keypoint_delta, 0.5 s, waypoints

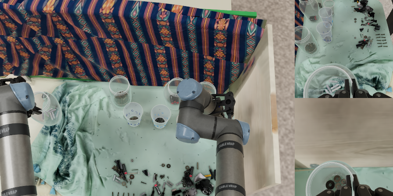R 290 1281 435, 52 85 -5, -8 -1 -100, 7. L -359 1095 405, 52 85 -4, -8 0 -100, 7. Camera 1459, 0 92 38, 100 0 0

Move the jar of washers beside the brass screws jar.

R498341501500499495501500508 L500500500501500507499500493
